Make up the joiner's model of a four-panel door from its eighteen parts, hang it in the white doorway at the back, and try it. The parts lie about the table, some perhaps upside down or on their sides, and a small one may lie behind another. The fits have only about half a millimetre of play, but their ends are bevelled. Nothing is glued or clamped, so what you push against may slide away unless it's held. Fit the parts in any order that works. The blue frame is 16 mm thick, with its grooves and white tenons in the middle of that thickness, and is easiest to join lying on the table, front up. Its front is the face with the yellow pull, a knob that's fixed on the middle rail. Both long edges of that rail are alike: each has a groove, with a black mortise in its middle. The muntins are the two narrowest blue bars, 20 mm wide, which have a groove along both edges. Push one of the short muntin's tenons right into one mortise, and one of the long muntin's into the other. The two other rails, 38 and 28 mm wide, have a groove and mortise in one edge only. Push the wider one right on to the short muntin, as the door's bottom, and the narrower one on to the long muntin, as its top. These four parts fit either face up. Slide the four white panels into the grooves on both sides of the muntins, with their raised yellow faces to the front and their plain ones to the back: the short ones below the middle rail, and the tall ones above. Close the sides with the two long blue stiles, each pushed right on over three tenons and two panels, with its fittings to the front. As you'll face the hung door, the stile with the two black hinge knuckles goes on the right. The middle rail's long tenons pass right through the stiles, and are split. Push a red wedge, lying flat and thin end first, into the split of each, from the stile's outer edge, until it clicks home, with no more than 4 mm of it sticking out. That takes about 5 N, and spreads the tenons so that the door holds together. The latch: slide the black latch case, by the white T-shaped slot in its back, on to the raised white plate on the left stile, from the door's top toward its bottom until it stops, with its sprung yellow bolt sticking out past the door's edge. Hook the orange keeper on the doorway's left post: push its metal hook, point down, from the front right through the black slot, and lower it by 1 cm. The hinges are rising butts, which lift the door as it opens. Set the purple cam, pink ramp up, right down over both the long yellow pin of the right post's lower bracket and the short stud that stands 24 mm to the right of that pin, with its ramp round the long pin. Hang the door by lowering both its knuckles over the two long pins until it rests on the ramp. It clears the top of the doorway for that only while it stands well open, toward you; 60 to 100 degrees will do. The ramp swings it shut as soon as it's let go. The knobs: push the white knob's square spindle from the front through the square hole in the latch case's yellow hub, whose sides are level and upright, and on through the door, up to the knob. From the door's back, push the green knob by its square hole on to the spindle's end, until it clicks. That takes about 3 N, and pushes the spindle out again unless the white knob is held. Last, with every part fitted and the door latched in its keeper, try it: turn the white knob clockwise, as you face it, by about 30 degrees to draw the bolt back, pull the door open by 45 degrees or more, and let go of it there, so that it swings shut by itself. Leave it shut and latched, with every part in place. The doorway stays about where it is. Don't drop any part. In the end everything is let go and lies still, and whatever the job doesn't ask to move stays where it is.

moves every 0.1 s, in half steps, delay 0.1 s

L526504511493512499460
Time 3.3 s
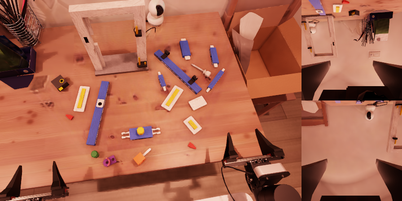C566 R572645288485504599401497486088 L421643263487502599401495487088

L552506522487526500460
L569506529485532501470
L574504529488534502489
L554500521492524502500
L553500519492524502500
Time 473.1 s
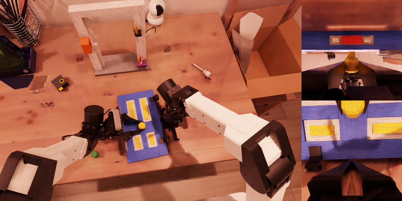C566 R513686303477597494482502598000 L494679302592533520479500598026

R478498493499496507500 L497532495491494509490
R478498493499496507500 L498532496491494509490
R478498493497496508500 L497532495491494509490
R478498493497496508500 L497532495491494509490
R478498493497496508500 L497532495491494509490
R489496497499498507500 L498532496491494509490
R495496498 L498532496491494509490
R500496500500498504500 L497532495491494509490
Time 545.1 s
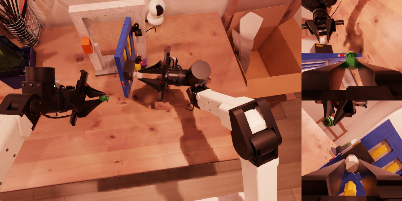C566 R490641333401489500509420559024 L462641316564565541467571438024

L486488555507500483490
L481488567508502477490
L474492579507502474490
L466498577508502473490
L465498571508502473490
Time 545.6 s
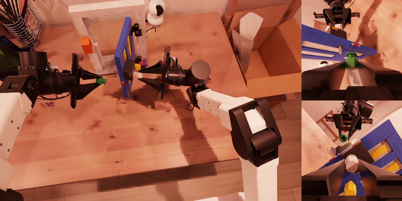C566 R490641333401489500509420559024 L458640331575551541480577440024

L467500562509502475490
L479496538508502485490
L508494516505500493490
L531494507
L535494506506500499490
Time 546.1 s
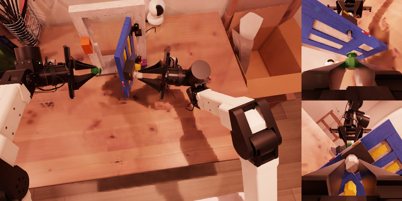C566 R490641333401489500509420559024 L455641339582539541491580441024

L525496509506498499490
L507496510505498502490
L505496509505498502490
L506496508505496502490
L511498508504496503490
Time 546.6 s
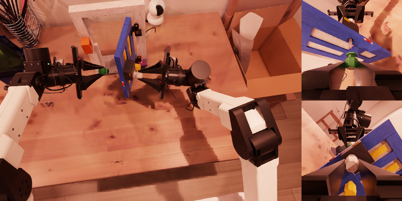C566 R490641333401489500509420559024 L461641339584538540492581442024

L509494509506498503490
L508496507506498503490
L508496507505496502490
L505496509505496502490
L501494511505498502490
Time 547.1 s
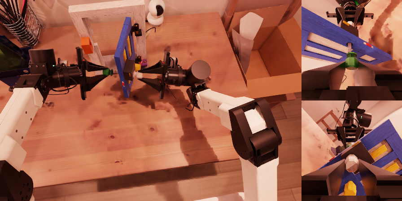C566 R490641333401489500509420559024 L464641338584538540492581442024

L494496510504496503490
L494498510504496503490
L494500510
L496498509504498503490
L495498507
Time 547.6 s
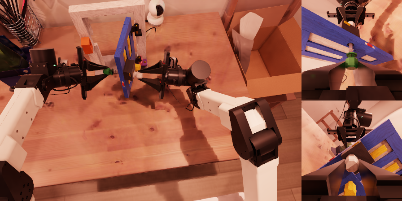C566 R490641333401489500509420559024 L464641339583538541492581442024

L496500505
L497502504
hold
hold
hold
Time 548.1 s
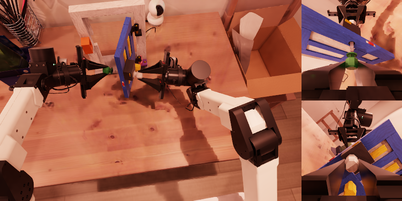C566 R490641333401489500509420559024 L464640339583538542492582443024

hold
L502500499
L505502497
L508502498
L510498497
L510496497
L508496498
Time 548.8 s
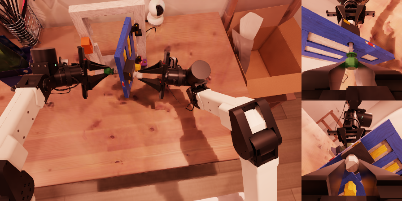C566 R490641333401489500509420559024 L465641339583538542491582443024

L508496498
L510496497
L512496496
L512496496
L513496495
